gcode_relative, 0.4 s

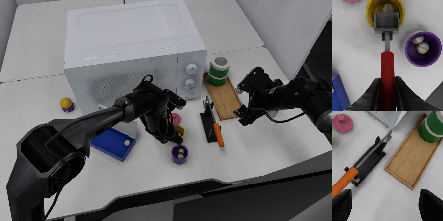R 267 -283 202, 55 16 -82, 55 -81 20, 72. L 258 -26 111, 7 -9 -99, -79 -62 1, 14. Camera -142 37 796, 58 -12 -80, -19 -98 0

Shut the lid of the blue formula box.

T1 G91 G1 X15.4 Y40.2 Z-12.9 A-3.1 B-0.4 C6.3 S54.2
T2 G91 G1 X-15.8 Y25.3 Z15.9 A-7.6 B-5.8 C0.6 S0.0
